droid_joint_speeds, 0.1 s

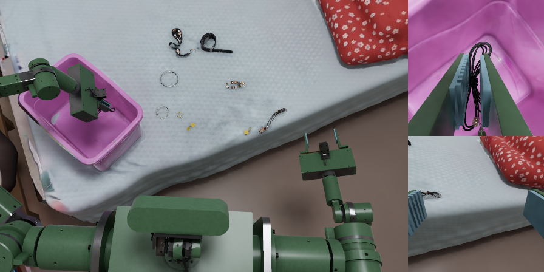R joints 76 -66 -78 -137 17 54 -6, 396 -409 158, 94 -2 -33, 9 -95 31, 86. L joints -29 41 31 -118 -110 55 17, 449 290 191, 8 -35 -93, -97 -23 0, 10. Camera -42 -31 1237, 36 0 -93, 4 -100 2

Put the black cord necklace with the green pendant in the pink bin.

[0.00, 0.00, 0.00, 0.00, 0.00, 0.00, 0.00, 0.00, 0.42, -0.17, 0.33, -0.14, 0.71, -0.47, -0.11, 0.93]
